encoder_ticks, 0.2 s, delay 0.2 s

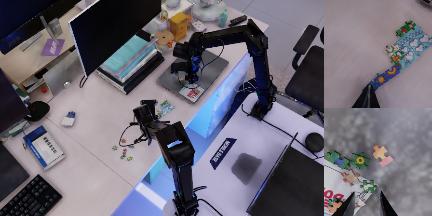R joints 15 110 78 -57 -1 -17, 336 -207 41, -1 0 -100, 54 -84 -1, 28. L joints -25 102 50 2 17 20, 355 78 28, 39 -52 -76, -78 -63 3, 0. Camera -120 610 1219, 33 -43 -84, -79 -61 0
2215,3296,2935,1397,2039,1857,28,1765,3205,2617,2066,2237,2277,0

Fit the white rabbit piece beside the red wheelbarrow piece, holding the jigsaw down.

2215,3296,2937,1398,2040,1858,29,1854,3263,2642,2061,2469,2530,0
